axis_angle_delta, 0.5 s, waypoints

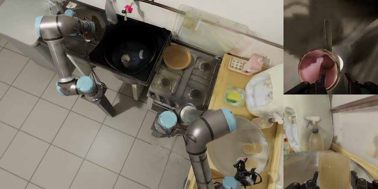R -40 -880 204, 87 -38 -32, -40 -92 0, 61. L 516 733 -68, 16 4 -99, -88 -45 -16, 39. Camera -233 -225 1369, 27 12 -96, 41 -91 0

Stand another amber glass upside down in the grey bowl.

right position: -0.1 0.2 -3.8; rotation: 0.95 0.30 0.05 0.6; gripper: 2.1
left position: 0.5 -0.6 -1.6; rotation: -0.33 0.94 -0.09 4.1; gripper: 3.8
